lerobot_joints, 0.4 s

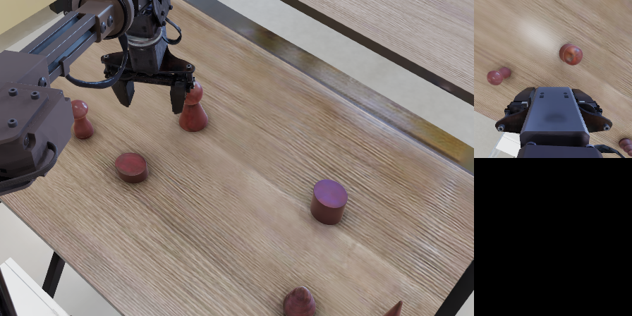R joints 28 14 6 2 69 -4, 306 161 101, 1 2 -100, 50 -86 -1, 50. Camera 31 -188 586, 45 37 -81, 63 -78 0
{"j1.pos": 28.3, "j2.pos": 13.6, "j3.pos": 6.1, "j4.pos": 2.0, "j5.pos": 69.0, "j6.pos": -3.5, "grip.pos": 99}

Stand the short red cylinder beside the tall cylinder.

{"j1.pos": 32.3, "j2.pos": 9.0, "j3.pos": 19.8, "j4.pos": 2.1, "j5.pos": 60.3, "j6.pos": -5.5, "grip.pos": 100}
